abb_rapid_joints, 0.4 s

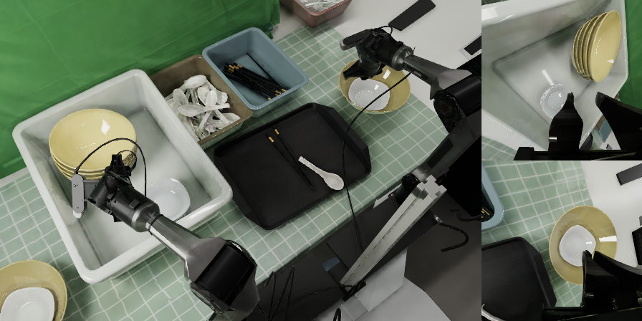R joints -4 90 -67 -24 59 23, 330 -397 153, 19 -38 -90, -32 -90 31, 14. L joints 20 83 -72 -19 56 -37, 365 362 211, 53 -8 -85, 73 -46 50, 45. Camera -155 372 1073, 42 -28 -86, -56 -83 0
T_ROB_R: MoveAbsJ [-4.0,89.7,-67.0,-24.4,59.4,23.3], vmax, fine, tool0;
T_ROB_R: g_MoveTo 14.3;
T_ROB_L: MoveAbsJ [19.8,83.1,-72.4,-19.0,56.2,-37.1], vmax, fine, tool0;
T_ROB_L: g_MoveTo 45.5;

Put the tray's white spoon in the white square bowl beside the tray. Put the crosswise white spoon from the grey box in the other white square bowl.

T_ROB_R: MoveAbsJ [-3.4,89.5,-66.4,-24.6,59.5,24.1], vmax, fine, tool0;
T_ROB_R: g_MoveTo 55.0;
T_ROB_L: MoveAbsJ [7.6,85.7,-73.7,-16.1,51.8,-48.0], vmax, fine, tool0;
T_ROB_L: g_MoveTo 45.7;
